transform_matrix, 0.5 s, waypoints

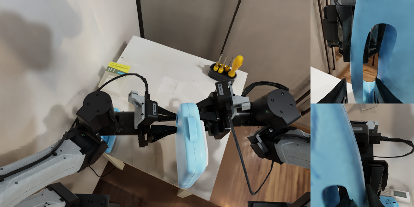R 204 5 251, -8 99 10, 100 9 -3, 11. L 199 20 211, 7 -100 -7, -100 -7 6, 31. Camera 14 52 709, 43 4 -90, 4 -100 -2
right matrix: 0.037 0.996 -0.082 0.204 -0.101 0.085 0.991 0.005 0.994 -0.028 0.103 0.251; gripper: 0.011
left matrix: 0.069 -0.995 0.068 0.199 -0.062 -0.072 -0.995 0.020 0.996 0.064 -0.067 0.211; gripper: 0.031

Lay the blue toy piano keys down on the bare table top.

right matrix: 0.036 0.996 -0.082 0.204 -0.103 0.086 0.991 0.005 0.994 -0.027 0.106 0.251; gripper: 0.000
left matrix: 0.039 -0.995 0.094 0.202 -0.040 -0.095 -0.995 0.009 0.998 0.035 -0.044 0.218; gripper: 0.030
